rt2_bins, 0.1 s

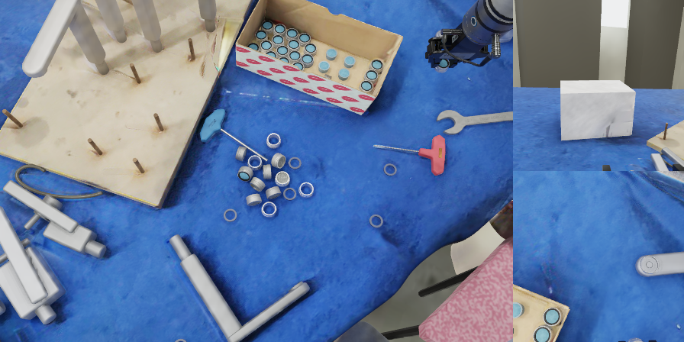R 316 -505 78, 17 -20 -97, -72 -69 1, 22. L 425 333 203, 93 -25 -27, -25 -97 4, 63. Camera 216 35 742, 26 -26 -93, -71 -70 0

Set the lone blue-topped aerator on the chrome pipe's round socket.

0 129 125 128 128 128 127 255 128 128 128 128 128 128 0
